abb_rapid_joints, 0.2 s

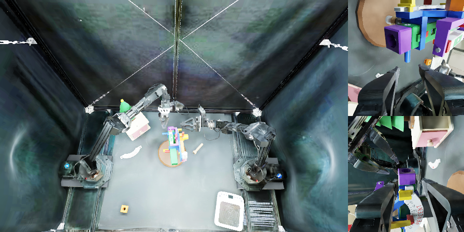R joints -52 17 37 -58 -65 119, 250 -49 172, 2 100 -8, 1 -8 -100, 34. L joints 44 46 -52 -41 120 20, 227 61 206, -70 -7 -71, -70 -13 70, 27. Camera -217 19 1256, 44 -1 -90, 1 -100 2
T_ROB_R: MoveAbsJ [-52.0,17.5,36.9,-58.4,-64.7,119.4], vmax, fine, tool0;
T_ROB_R: g_MoveTo 34.0;
T_ROB_L: MoveAbsJ [44.0,46.2,-52.2,-40.6,119.9,20.1], vmax, fine, tool0;
T_ROB_L: g_MoveTo 26.9;

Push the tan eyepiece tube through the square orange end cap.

T_ROB_R: MoveAbsJ [-55.5,8.7,44.3,-51.4,-51.8,117.2], vmax, fine, tool0;
T_ROB_R: g_MoveTo 32.8;
T_ROB_L: g_MoveTo 27.5;
